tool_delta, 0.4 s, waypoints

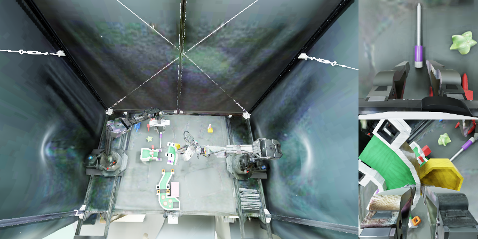R 14 1036 280, -83 55 13, 44 49 75, 6. L -120 1180 481, 2 95 -30, -100 1 -4, 30. Camera 1226, 2 90 45, 100 -2 0

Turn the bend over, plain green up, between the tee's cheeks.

R498500514485493530494 L500500499500500500501
